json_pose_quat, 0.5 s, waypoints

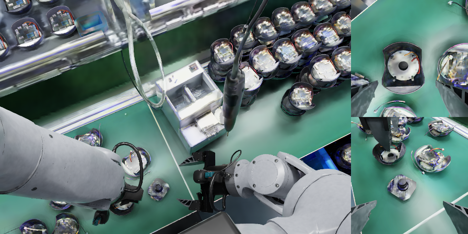R 175 -71 70, 38 64 -67, 86 -51 1, 82. L 224 83 62, 0 0 -100, 59 81 0, 74. Camera 94 -15 802, 32 -15 -94, -43 -90 0
{"right": {"position": [0.175, -0.071, 0.070], "rotation": [0.198, -0.793, -0.455, -0.354], "gripper": 0.082}, "left": {"position": [0.224, 0.083, 0.062], "rotation": [0.000, 0.309, 0.951, 0.000], "gripper": 0.074}}

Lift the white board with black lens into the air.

{"right": {"position": [0.175, -0.066, 0.067], "rotation": [0.197, -0.794, -0.452, -0.355], "gripper": 0.042}, "left": {"position": [0.224, 0.086, 0.061], "rotation": [-0.003, 0.316, 0.949, 0.003], "gripper": 0.075}}
